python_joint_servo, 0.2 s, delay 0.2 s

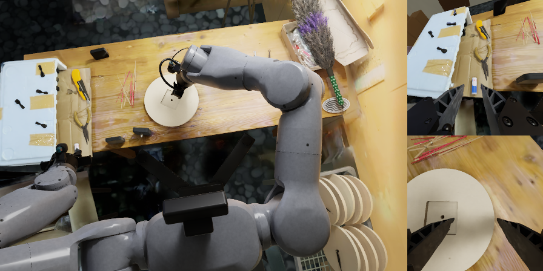R joints 11 -77 -45 -75 106 33 8, 497 11 318, 18 28 -94, 84 -54 0, 82. L joints 93 40 -40 -139 -106 -9 28, 284 406 383, 57 21 -79, 2 -97 -24, 31. Camera 97 -17 1287, 19 -3 -98, -15 -99 0
right.servo_j([0.187, -1.342, -0.781, -1.310, 1.856, 0.583, 0.136])
right.gripper.move(0.082)
left.servo_j([1.620, 0.700, -0.695, -2.426, -1.841, -0.158, 0.486])
left.gripper.move(0.031)

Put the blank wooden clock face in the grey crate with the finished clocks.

right.servo_j([0.173, -1.351, -0.781, -1.293, 1.852, 0.576, 0.143])
right.gripper.move(0.030)
left.servo_j([1.550, 0.747, -0.679, -2.459, -1.866, -0.121, 0.463])
left.gripper.move(0.032)
